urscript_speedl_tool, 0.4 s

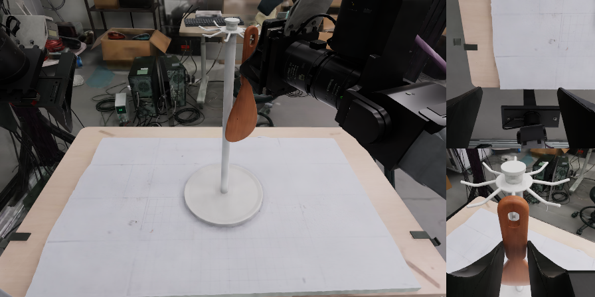R 52 173 422, -55 2 84, 84 1 55, 25. L -290 253 357, -1 89 45, 100 -1 3, 86. Camera 548, 2 64 77, 100 -3 0

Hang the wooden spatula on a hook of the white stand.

speedl(in_tool([-0.012, 0.001, 0.017, 0.00, 0.00, 0.00]), a=5) # right
rq_move(255) # right
speedl(in_tool([0.000, 0.000, 0.000, 0.00, 0.00, 0.00]), a=5) # left
rq_move(1) # left
